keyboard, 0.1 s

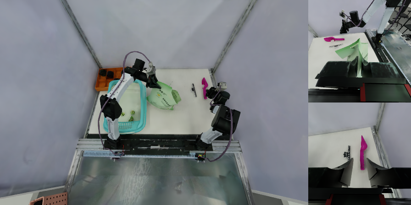R 441 841 578, 3 20 98, 99 12 -6, 44. L 20 670 501, 94 17 -30, -29 -7 -95, 9. Camera 970, -3 87 49, 100 3 0

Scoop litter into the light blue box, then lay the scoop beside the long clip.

R> x1 L> d1 s1 x9
